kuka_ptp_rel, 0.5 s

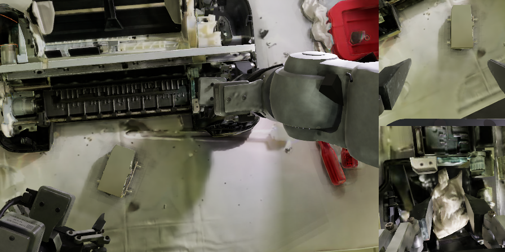R joints 8 63 -97 74 39 -17 -11, 472 -70 23, 20 28 -94, 97 10 24, 40. L joints 41 -32 49 -121 -77 24 -51, 280 151 117, 39 -14 -91, -35 -94 -1, 87. Camera 298 0 869, 13 -2 -99, 0 -100 2

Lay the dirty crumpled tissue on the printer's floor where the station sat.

R: PTP_REL {A1 -0.08, A2 -0.15, A3 0.01, A4 0.18, A5 -0.41, A6 0.15, A7 0.38}
R: GRIP(55.6)
L: GRIP(87.8)
